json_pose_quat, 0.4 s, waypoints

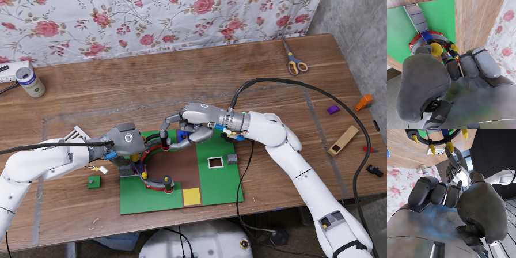R 468 44 279, -27 77 -57, -82 -50 -27, 27, tips -67 -146 225, -64 -183 227, -24 -140 128, -9 -151 127, 10 -155 115. L 493 157 154, 22 14 -96, 61 -79 3, 26, tips -66 155 207, -66 190 208, -31 151 116, -11 156 108, 6 158 101. Camera 112 38 1037, 45 -8 -89, -17 -98 0
{"right": {"position": [0.468, 0.044, 0.279], "rotation": [0.326, -0.801, 0.382, 0.327], "gripper": 0.027, "thumb": [-0.067, -0.146, 0.225], "index": [-0.064, -0.183, 0.227], "middle": [-0.024, -0.140, 0.128], "ring": [-0.009, -0.151, 0.127], "little": [0.010, -0.155, 0.115]}, "left": {"position": [0.493, 0.157, 0.154], "rotation": [0.030, -0.937, -0.322, -0.130], "gripper": 0.026, "thumb": [-0.066, 0.155, 0.207], "index": [-0.066, 0.190, 0.208], "middle": [-0.031, 0.151, 0.116], "ring": [-0.011, 0.156, 0.108], "little": [0.006, 0.158, 0.101]}}

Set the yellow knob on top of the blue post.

{"right": {"rotation": [0.326, -0.800, 0.382, 0.328], "gripper": 0.030, "thumb": [-0.067, -0.147, 0.225], "index": [-0.064, -0.182, 0.227]}, "left": {"position": [0.495, 0.162, 0.151], "rotation": [0.011, -0.983, -0.125, -0.132], "gripper": 0.000}}
